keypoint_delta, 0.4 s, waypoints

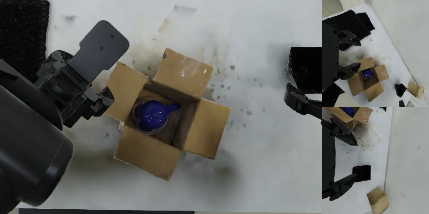R 521 752 151, -5 83 55, 100 0 9, 105. L 60 720 137, 30 89 35, 76 0 -66, 69. Camera 925, 26 96 12, 97 -26 0

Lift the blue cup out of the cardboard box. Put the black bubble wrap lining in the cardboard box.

R564535576506528443506529440 L662510503426525414474526442
